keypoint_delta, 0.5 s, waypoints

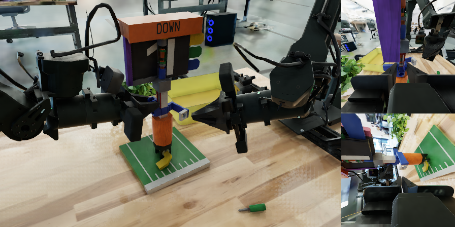R 53 286 421, -92 31 22, 31 95 -4, 0. L -40 280 462, 85 18 49, 50 0 -87, 18. Camera 452, 0 55 83, 100 0 0

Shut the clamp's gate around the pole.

R509506546503506505503506504 L500499500491502515509502484
